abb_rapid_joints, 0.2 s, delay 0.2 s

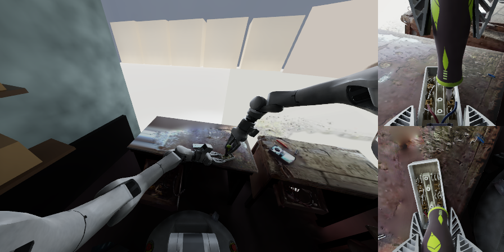R joints 65 -45 -146 -80 -131 0 -56, 539 -241 118, -3 31 -95, -99 -11 0, 36. L joints 23 13 46 -69 -12 10 -39, 542 -214 23, 25 -87 -42, -96 -27 0, 50. Base. Camera 43 29 646, 82 -1 -57, 0 -100 2
T_ROB_R: MoveAbsJ [65.0,-45.0,-146.1,-80.0,-131.0,0.0,-56.1], vmax, fine, tool0;
T_ROB_R: g_MoveTo 36.2;
T_ROB_L: MoveAbsJ [23.5,12.7,46.1,-68.7,-12.2,10.1,-38.5], vmax, fine, tool0;
T_ROB_L: g_MoveTo 49.9;
Set_base [0.0,0.0,0.0];

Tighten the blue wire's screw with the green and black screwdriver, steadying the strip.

T_ROB_R: MoveAbsJ [65.8,-43.3,-148.9,-79.6,-128.9,-1.6,-55.2], vmax, fine, tool0;
T_ROB_R: g_MoveTo 0.0;
T_ROB_L: MoveAbsJ [23.5,12.7,46.1,-68.7,-12.2,10.1,-38.4], vmax, fine, tool0;
T_ROB_L: g_MoveTo 41.7;
